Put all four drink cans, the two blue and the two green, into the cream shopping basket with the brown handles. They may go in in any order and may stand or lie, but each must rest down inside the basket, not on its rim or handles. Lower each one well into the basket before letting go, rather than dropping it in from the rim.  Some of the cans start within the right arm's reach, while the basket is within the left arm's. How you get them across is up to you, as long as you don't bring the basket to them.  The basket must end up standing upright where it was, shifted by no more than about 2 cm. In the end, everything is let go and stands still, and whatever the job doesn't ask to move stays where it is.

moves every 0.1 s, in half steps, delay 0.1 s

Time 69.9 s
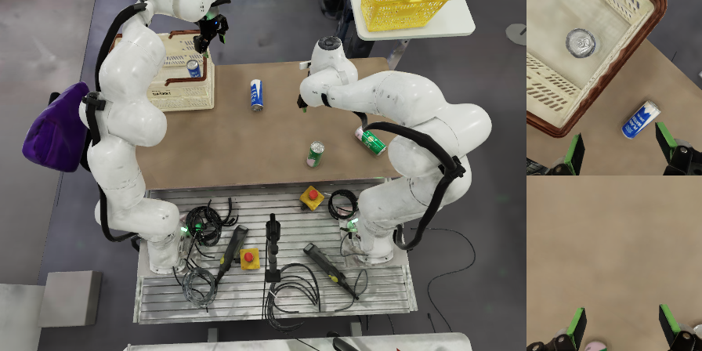C569 R550773426501600500594499535088e595656328 L453735466500600500567500574087e410671355

R619498439502480501500 L581564477500556500500
R619498439500480500500 L577576479500556500500
R617498439500480500500 L574582480501556498500
R621498440499482502500 L570590482501550498500
R621496440500484500500 L565590482500546500500
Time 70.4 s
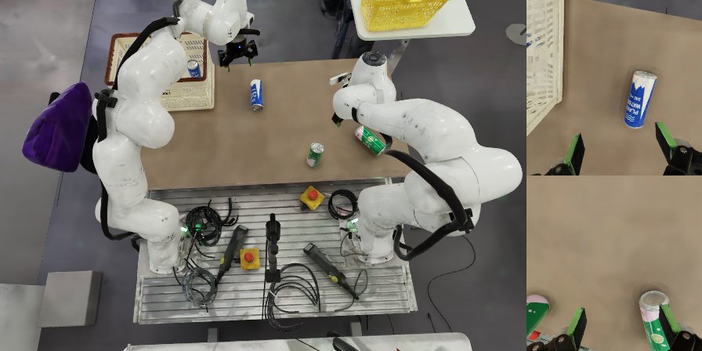C569 R584772409500600500585500553088e602657302 L476756459500600500596500527087e415674357

R607496444500486500500 L555578488500536500500
R591498452500488500500 L550566488500526500500
R564500467500492500500 L531544493501516498500
R547500479 L522530494500510500500
R519500489 L508512499
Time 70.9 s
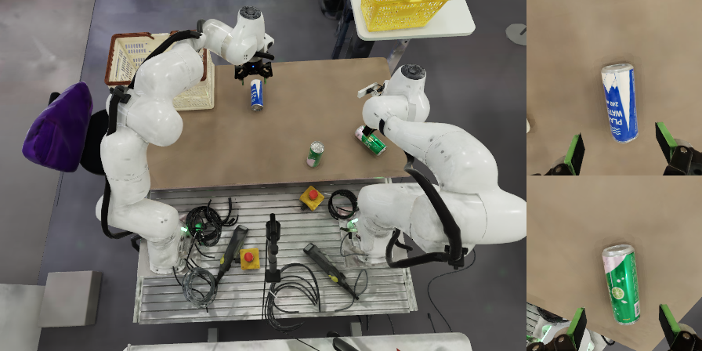C569 R605771400500600501580500560088e604661288 L487771456500600500600500506087e419678361

R507500495
hold
hold
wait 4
R500514500500498500500 L503514500
R499528502 L504528498
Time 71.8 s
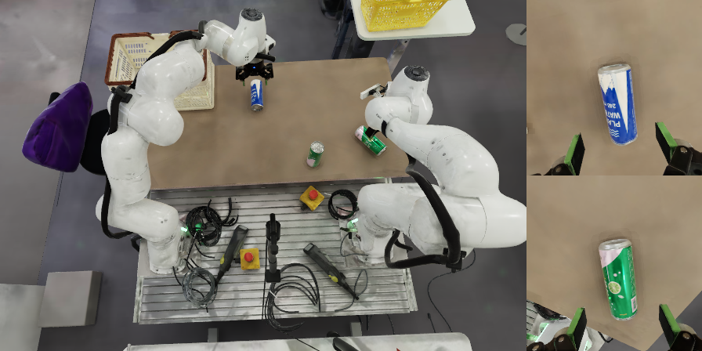C569 R606772398500600500580500560088e604662288 L487772456499600500600501504087e419679362

R495556506500494500500 L506556499
R493574509500490500500 L507572501
R494572508500492500500 L506570502
R498560506 L503558502
R500536503 L499534502
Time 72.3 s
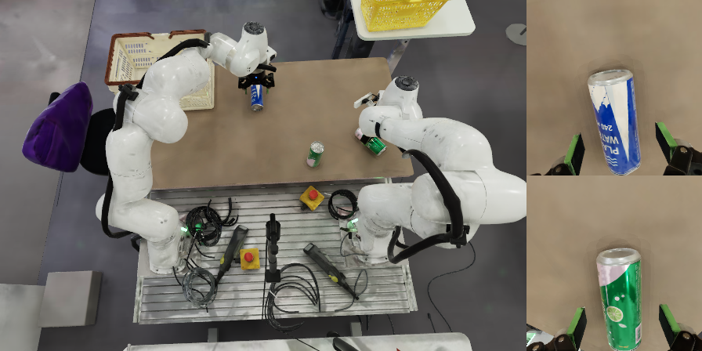C569 R605786399501600499576500565088e604658298 L489787456500600499600500504087e421683365

R499528502 L500524500
R499516502 L502516501
R499512502 L502512501
R500506500 L499508502
hold
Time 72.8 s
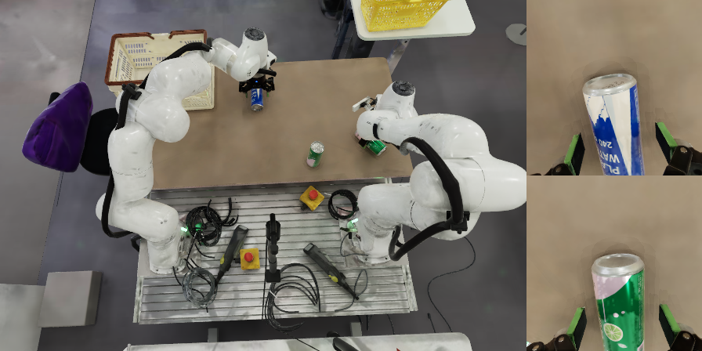C569 R605791400501600500576500565088e604656304 L489792456500600499600500504087e421684366

hold
hold
R499502502502498501460 L500500500501500498460
R500502500500498500460 L500500500501500498460
R500502500500500500460 L498500499500500500460
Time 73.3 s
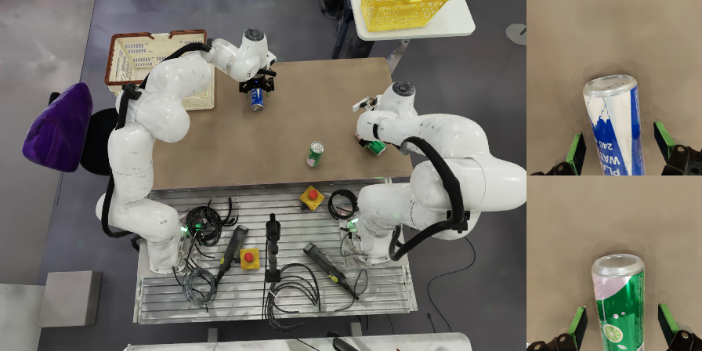C569 R605791400500600500576500565081e604656304 L489792456500600500600500504080e421684366

R500502500500500500460 L500500500500500500460
R499502502500500500460 L500502500500500500460
R499502502500500500460 L502502501500500500460
R490488503500500500460 L496484502500500500460
R482476504500500500460 L489468501500500500460
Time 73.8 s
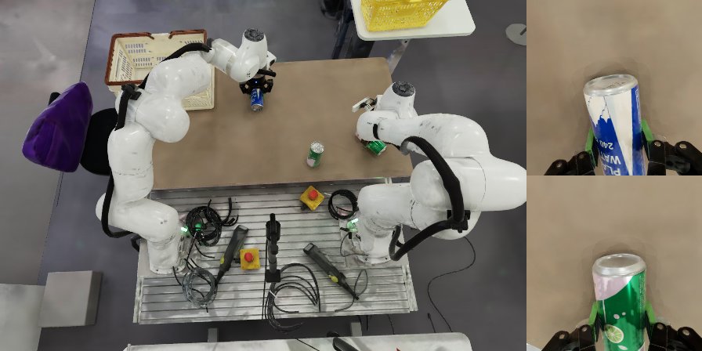C569 R605792400500600500576500565054e605657304 L489792456500600500600500504054e421683365

R458454508500500500460 L477432500500500500460
R444440510 L470410499
R418438514500506500490 L460388499
R402440517499510502490 L457378499
R386452522499512502490 L448374502
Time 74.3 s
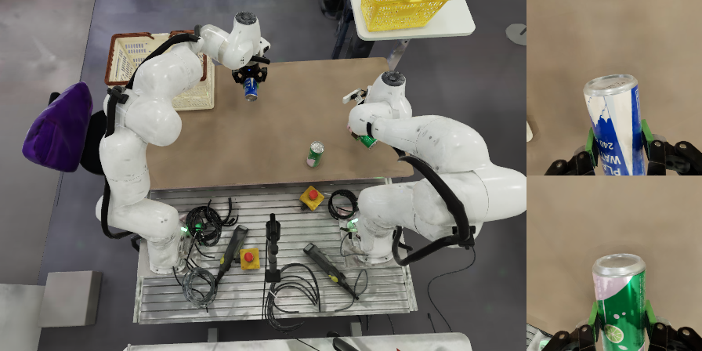C569 R591780403500600501577499563054e604658299 L482772457500600500600500505054e417677359

R385460524497516500490 L443378501
R383474525498518499490 L429392503
R381476526498518499490 L421396504
R379478525500520500490 L404408506
R382478524500522500490 L397418505
